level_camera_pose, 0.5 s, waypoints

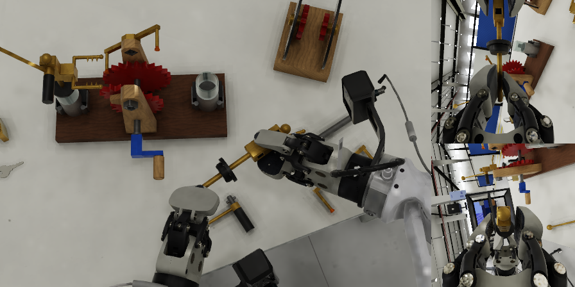R 63 747 246, -87 25 43, 22 97 -11, 30. L -20 760 183, 24 7 97, 22 97 -12, 7. Camera 925, 0 95 31, 100 0 0
R516687312413525543522597489030 L495690296524507597522597488007

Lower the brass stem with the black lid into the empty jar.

R516687312413525543522597489000 L495690296524507597522597488000
